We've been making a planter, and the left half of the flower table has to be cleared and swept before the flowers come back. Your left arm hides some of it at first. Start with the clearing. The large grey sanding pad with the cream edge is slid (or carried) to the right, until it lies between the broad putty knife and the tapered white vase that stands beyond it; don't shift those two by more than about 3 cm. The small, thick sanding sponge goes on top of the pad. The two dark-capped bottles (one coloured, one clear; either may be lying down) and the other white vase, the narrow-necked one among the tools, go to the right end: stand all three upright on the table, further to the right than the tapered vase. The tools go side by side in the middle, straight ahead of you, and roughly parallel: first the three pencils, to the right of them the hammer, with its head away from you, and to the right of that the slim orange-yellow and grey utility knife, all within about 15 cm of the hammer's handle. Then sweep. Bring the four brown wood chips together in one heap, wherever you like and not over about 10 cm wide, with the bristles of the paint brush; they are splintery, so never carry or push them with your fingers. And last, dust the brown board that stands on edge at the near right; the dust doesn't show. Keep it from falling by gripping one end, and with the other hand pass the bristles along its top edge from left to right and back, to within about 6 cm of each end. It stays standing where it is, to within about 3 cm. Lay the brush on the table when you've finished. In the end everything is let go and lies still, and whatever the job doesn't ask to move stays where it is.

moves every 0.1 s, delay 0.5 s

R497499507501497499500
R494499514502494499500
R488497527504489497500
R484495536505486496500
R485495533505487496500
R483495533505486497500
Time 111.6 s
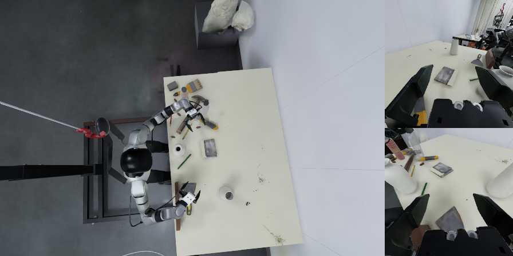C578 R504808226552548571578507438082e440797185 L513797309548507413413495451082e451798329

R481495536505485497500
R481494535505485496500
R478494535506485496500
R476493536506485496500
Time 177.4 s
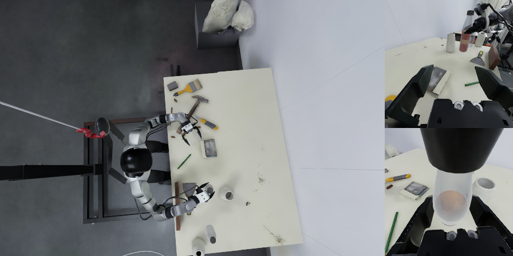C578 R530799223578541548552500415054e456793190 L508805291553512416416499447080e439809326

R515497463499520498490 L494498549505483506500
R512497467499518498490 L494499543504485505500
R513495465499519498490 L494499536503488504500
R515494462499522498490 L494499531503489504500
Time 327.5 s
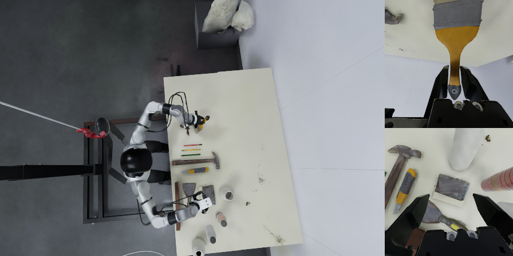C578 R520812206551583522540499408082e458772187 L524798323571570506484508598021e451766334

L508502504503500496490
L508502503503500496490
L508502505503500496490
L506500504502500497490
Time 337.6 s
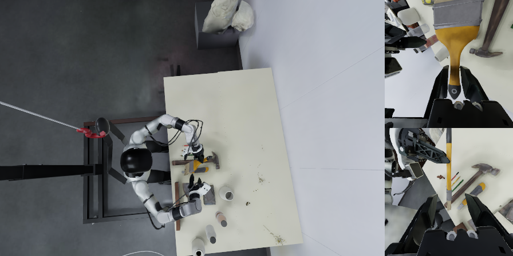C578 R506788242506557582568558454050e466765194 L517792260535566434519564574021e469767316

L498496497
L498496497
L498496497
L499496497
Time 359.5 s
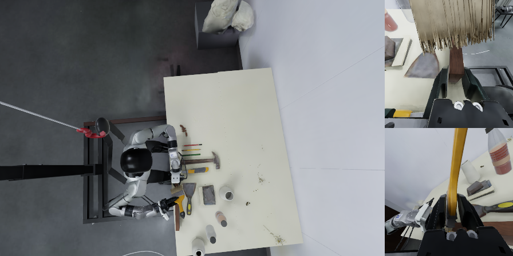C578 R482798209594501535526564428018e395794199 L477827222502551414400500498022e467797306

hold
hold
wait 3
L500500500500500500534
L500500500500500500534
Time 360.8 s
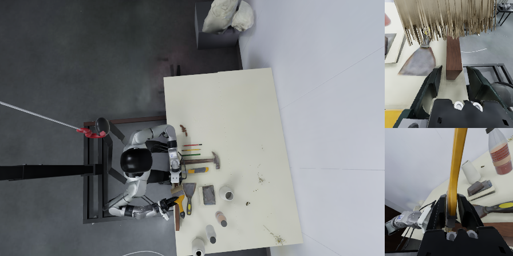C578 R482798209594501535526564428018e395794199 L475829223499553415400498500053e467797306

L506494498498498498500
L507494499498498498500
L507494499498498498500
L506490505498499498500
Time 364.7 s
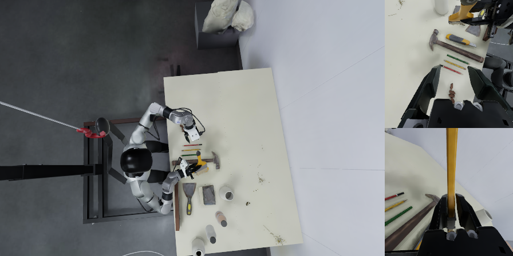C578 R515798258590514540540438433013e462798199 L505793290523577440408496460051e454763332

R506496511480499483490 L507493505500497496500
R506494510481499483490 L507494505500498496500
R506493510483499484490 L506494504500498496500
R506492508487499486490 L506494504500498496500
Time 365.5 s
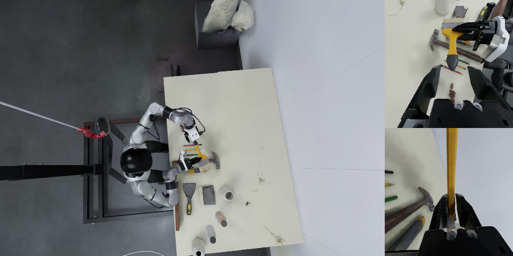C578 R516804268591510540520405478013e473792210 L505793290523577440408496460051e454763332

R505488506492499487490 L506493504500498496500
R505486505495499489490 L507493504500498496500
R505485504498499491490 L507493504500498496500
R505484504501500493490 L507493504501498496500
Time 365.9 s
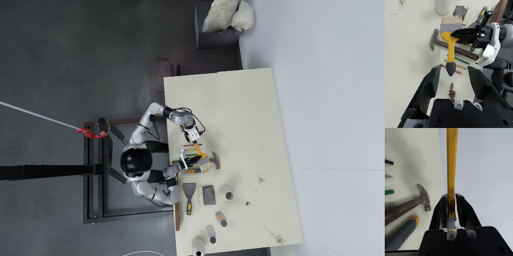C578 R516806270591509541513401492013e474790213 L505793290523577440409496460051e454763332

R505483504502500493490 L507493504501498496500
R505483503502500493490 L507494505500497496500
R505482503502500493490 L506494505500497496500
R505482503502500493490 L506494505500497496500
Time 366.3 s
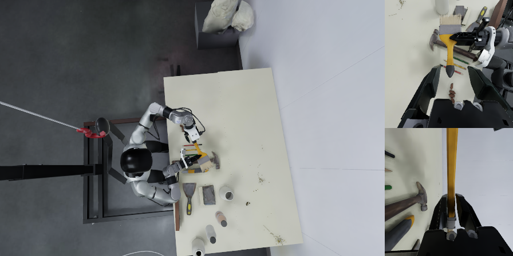C578 R516807271591507542507400502013e475789215 L505793290523577440408496460051e454763332

R505482503502500493490 L506493504500498496500
R505482503502500493490 L506493504500498496500
R505482503502500493490 L506493504500498497500
R504486502501500494490 L506493503500498496500
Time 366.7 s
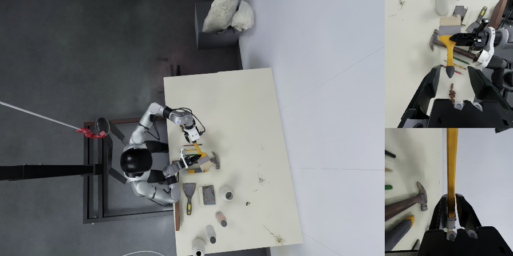C578 R516807271591507542507400502013e476789215 L505793290523577441408497460051e454763332

R502492501501500496490 L506493503500498496500
R501496501 L506493504500498496500
R501497501 L506493504500498497500
L506493504500498496500
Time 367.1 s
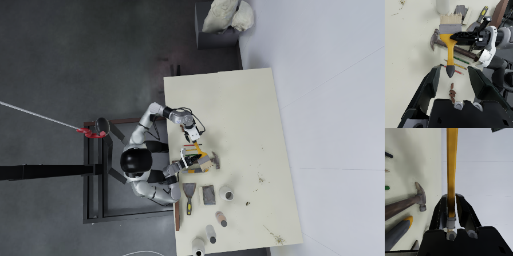C578 R517806271591505542505400502013e476789216 L506793290524577441409497459051e454763332

L506493504500498496500
L506494504500498496500
L506494504500498496500
L511498500500498496500
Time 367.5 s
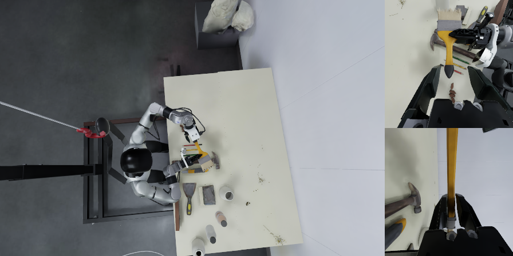C578 R517803271591501542501400501013e476788216 L506793290523577441409497460051e454763332

L516503495500498497500
L518507492500498497500
L518509494500497496500
L516508497500496496500
L513502499500497496500
L511499499500497496500
L510499499500498496500
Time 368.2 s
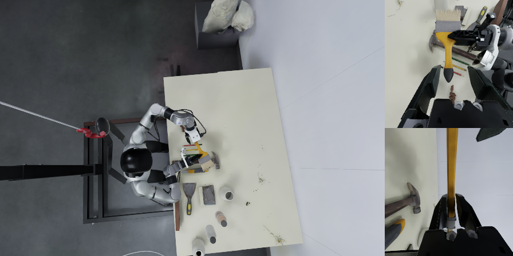C578 R518803271591501542501400501013e476788216 L507795287522577440408496461051e456764331

L509501498500498496500
L509500498499498496500
L509498500499498496500
L508497498499498496500
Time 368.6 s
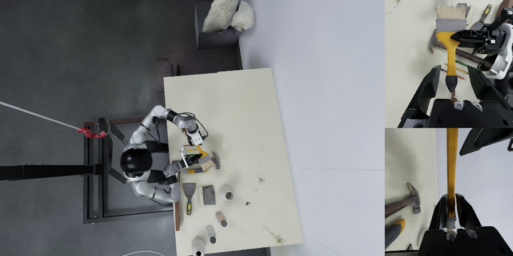C578 R518803271591501542501400500013e476788216 L510800284523577441408496460051e459766329

L509497498499498496500
L508497499499498497500
L508494500499498497460
L508493503499498496460
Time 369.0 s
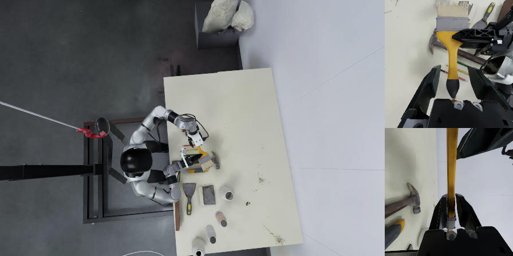C578 R518803271591501542501400500013e476788216 L510802283523578441408497460051e460767328

L507493503499498496463
L505493501499499497480
L505492502499499497480
L505492502499499497480
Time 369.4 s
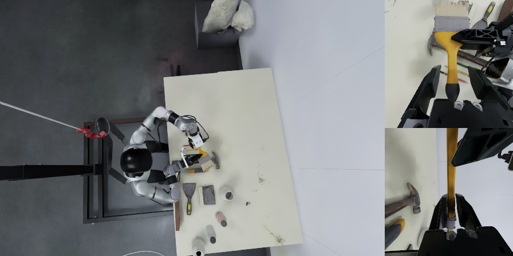C578 R517803271591501542501400500013e476788216 L511804282523578441408497460044e461768328

L505492502499499497490
L505492502499499497490
L505492502499499497490
L505492501499499497490
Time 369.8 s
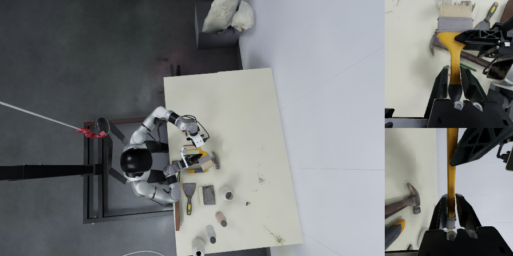C578 R517803272591501542501400500013e476788216 L512804282525578442409498459021e461768327

L505492502499499497490
L504493501499499497490
L504493501
L504493501499499497490
L505493501499499497490
L505493501499499497490
L505493502499499497490
L504493501
L504493501
R500501500500500500533 L504493501
R500501500500500500533 L504493501
R500501500500500500525 L505493502499499497490
R499501500500500501507 L505493502499499497490
L505493502499499497490
R499502501 L506493502500498497490
R498502502 L506493502500498497490
R498502502 L506494502500498497490
R498502502 L506493502499499497490
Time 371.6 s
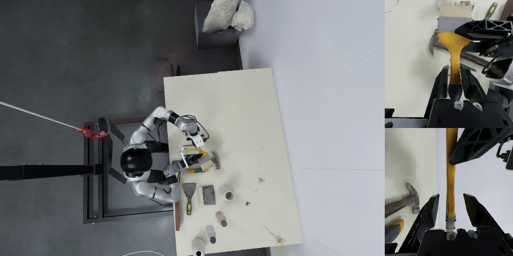C578 R518803271591500542500400500044e476788216 L512803282524577441409497459021e461768327

R498502502 L506493502499499496490
R498502502 L506493501500499496490
R498502502 L505494501500499496490
R496501495 L505494502500498497490
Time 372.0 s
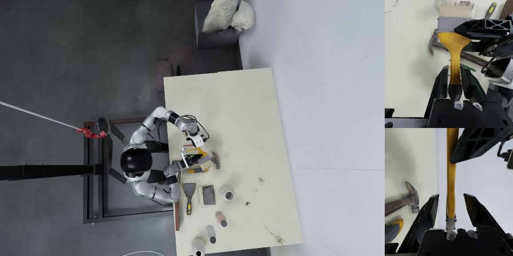C578 R518803271591500541500400501045e476788216 L512803282523578441409497459021e461768327

R493501489 L505494502500498497490
R488500477 L508498510499496497490
R484500470 L511502517498493497490
R486500480 L510500514499494496490
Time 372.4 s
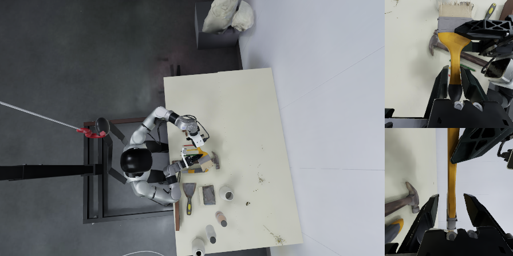C578 R518803271591500541500400501045e476788215 L512803282524577441409497459021e461768327

R486501486501497501500 L512503522499492496490
R487501484 L514507529498489495490
R486501478 L516511536498487495490
R487502485 L516511537499487494490
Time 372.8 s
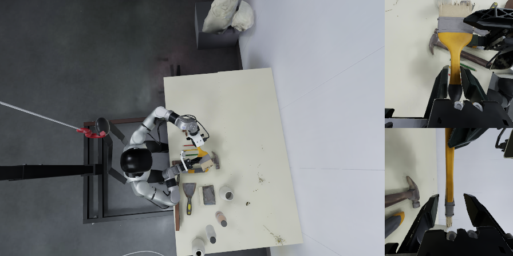C578 R516802264592500540500400501045e474788211 L512804283524577441409496458021e460769328

R489502490500498502500 L516510537499487494490
R491503492 L515511539499486494490
R493504494 L513505529499489494490
R495505498e500494498 L512506529500489494490
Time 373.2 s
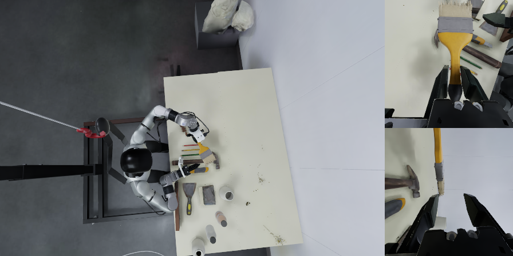C578 R513801256592499540499400501045e471785202 L514809291529577443414495450021e458771330

R496505501e502495501 L512509531499488494490
R497507500500499503500 L511512534499487494490
R498508499499500503500 L511515534499487494490
R499506499 L511517533500487494490
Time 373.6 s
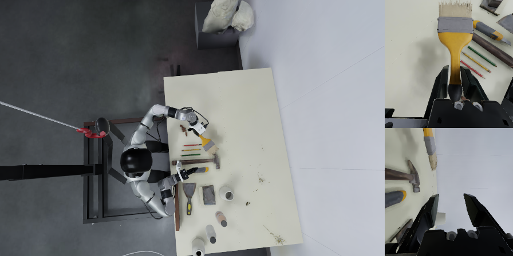C578 R510800251591499541499400501045e468783197 L517817304539576447423496437021e454775333

R499505499 L510511525500490495490
R499504500 L509511517500493495490
R499504500 L508515515500494495490
R499505500 L507519513500495496490
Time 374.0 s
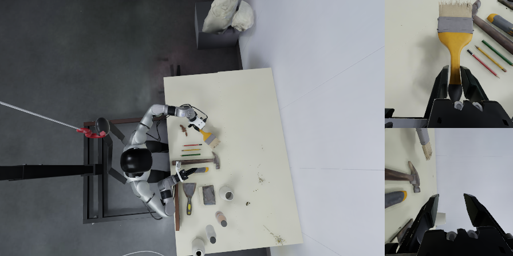C578 R509800251591499542499400500045e468781197 L518823312545574451430496429021e453778334

R499505500 L507515511501496496490
R499505500 L506509509502498496490
R498505500e503495502 L504507509503498497490
R499505500e503495502 L504503508503498497490
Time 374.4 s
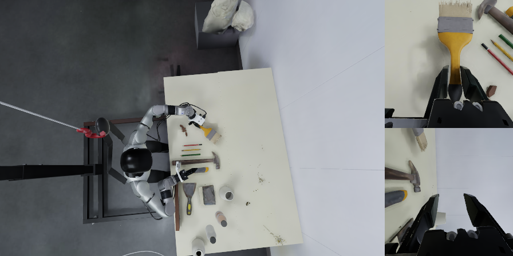C578 R509800251591499542499400500045e468781197 L519831318551573455436497423021e452783334

R498507500 L503501507503498498490
R498508500500500503500 L502501508503498499490
R498506500 L501501507
R499506499 L501501508502498499516
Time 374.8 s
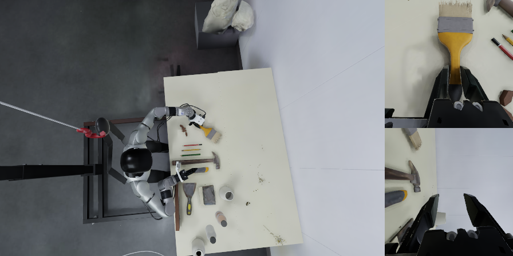C578 R509800251591498542498400500045e468781197 L520837319554571455438497422021e453787332

R499506499 L502501507502498499516
R499506499 L502500507502498499513
R499506499 L502498507503499499500
R499506499 L502498507503499499500
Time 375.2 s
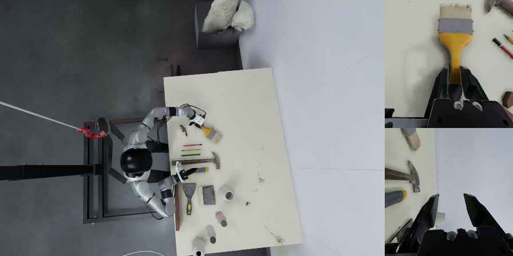C578 R509800251591499542499400500045e469780198 L521838319554571455438498421021e453787332

R499506499 L502498508503499499500
R499506499 L502498508502498499500
R498506499 L503498508502498499500
R499505499 L503497507502499498500
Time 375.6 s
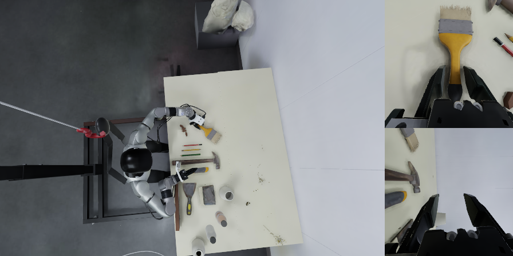C578 R509800251591499542499400499045e469780197 L520838319554571455439497421034e453788332

R499504500 L503497507502499498500
R499504500 L503497506502499498500
R499504499 L501494507503498499500
R499504500 L501491508503498499500
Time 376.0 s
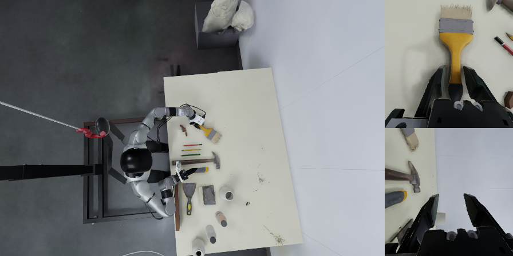C578 R509800251591499542499400500045e469780197 L520839320554571456439498421034e453788332

R499504500 L499485508
R499504499 L500482507
R499504499 L501482507
R499504500 L502484505
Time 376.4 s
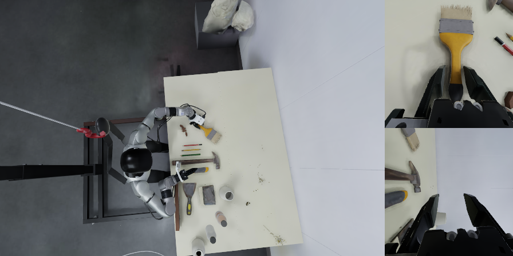C578 R509801251591499542499400500045e469780197 L520838320554571456439498421034e453788332

R499503499 L502485506
R499503499e502495502 L502485506
R499503500e503494502 L502485506
R499505499 L502486506
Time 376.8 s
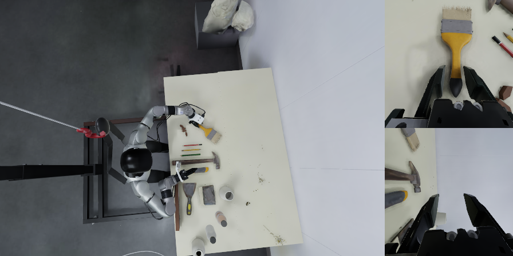C578 R509801251591499542499400500045e469780197 L519835321554573457439499421034e452785334

R499506499 L502488506
R499504500 L504490505
R499503500 L504492505500498497500
R499503500 L504493506500498497500
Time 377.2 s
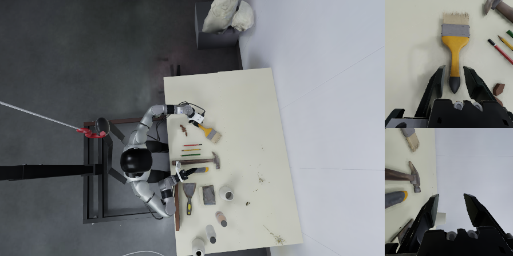C578 R509800251591499542499400500045e469779198 L518832322554573457439499421034e451783335

R499503500 L504493506500498497500
R499503500 L503494506
R499503500 L503495506
R499503500 L503495507
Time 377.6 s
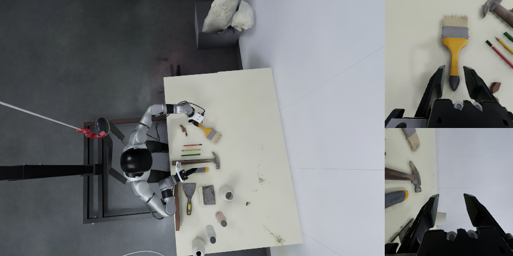C578 R509801251591500542500400500045e470779198 L518830322554573457439499421034e450782335

R499503500 L503495506
R500502500 L503495506
L503495506
L503495506
L503495507
L503496505
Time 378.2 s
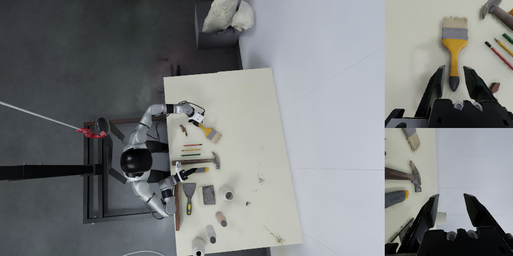C578 R509801251591500542500400500045e470779198 L518830322554572457439498421034e450782335

L503497504
L502497504
L502497504
L502497504
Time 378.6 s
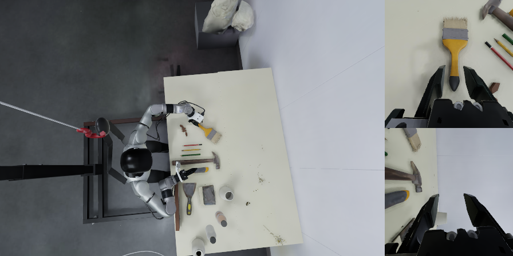C578 R509801251591500542500400500045e470779198 L518829322554572457439499421034e450782335

L503497505
L503497504
L502497504
L502497503
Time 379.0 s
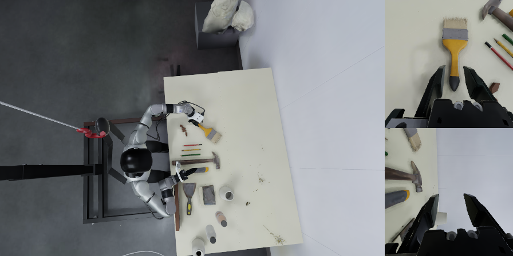C578 R509801251591501542501400500045e470779198 L518829322554572457439499421034e450782335

L502497503
L502497504
L502497504
L502497504
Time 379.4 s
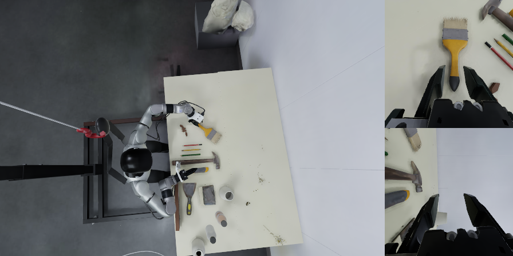C578 R509801251591501542501400500045e470779198 L518829322555572457439499421034e450782335

L502498504
L502498503
L502498502
L502498502
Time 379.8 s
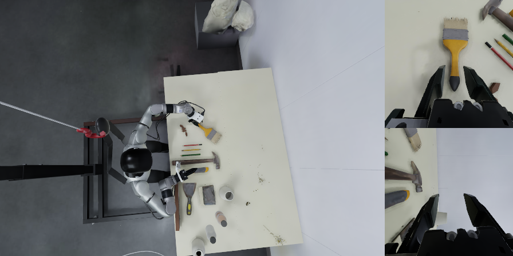C578 R509801251591501542501400500045e470779198 L518829322555572457439499421034e450782335

L502498502
L502498502
L502498502
L502498502
done
